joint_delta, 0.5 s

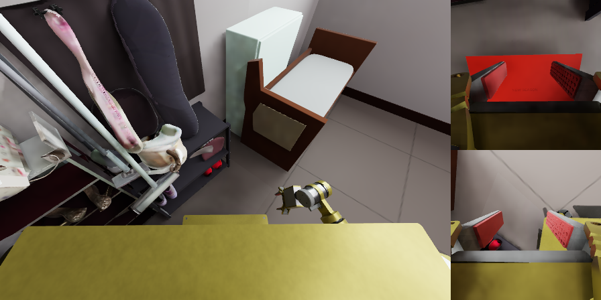R joints -111 93 -117 112 -6 -84 -65, 298 -298 -288, 13 16 -98, -99 3 -13, 70. L joints -41 -92 94 -81 25 27 -61, 16 502 -479, 14 11 -98, 62 -78 0, 71. Torso joints 11. Base. Camera 63 -2 596, 55 0 -83, -1 -100 0

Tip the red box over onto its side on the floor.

R500500500500500500500502 L468404384591660373481445 B500500501
